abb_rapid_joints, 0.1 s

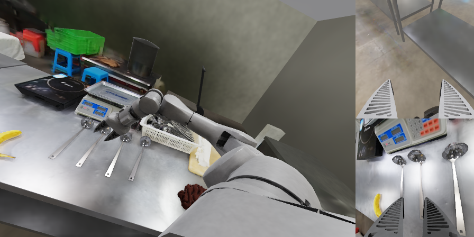R joints -38 -74 -18 -115 156 -10 -58, 564 -275 128, 49 24 -84, -62 -58 -53, 51. L joints 67 0 0 -102 0 54 1, 447 231 -197, 52 1 -86, 0 -100 -1, 119. Base. Head -48 39. Camera 49 -22 636, 49 -74 -47, -65 -66 37
T_ROB_R: MoveAbsJ [-37.7,-74.0,-17.9,-114.8,156.1,-10.0,-58.4], vmax, fine, tool0;
T_ROB_R: g_MoveTo 51.2;
T_ROB_L: MoveAbsJ [67.1,-0.1,0.3,-102.1,0.4,53.6,0.6], vmax, fine, tool0;
T_ROB_L: g_MoveTo 118.8;
Set_base [0.0,0.0,0.0];
Set_head [-48.1,39.1];

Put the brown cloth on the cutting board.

T_ROB_R: MoveAbsJ [-51.6,-85.7,-8.0,-122.1,162.5,-2.0,-54.6], vmax, fine, tool0;
T_ROB_R: g_MoveTo 59.9;
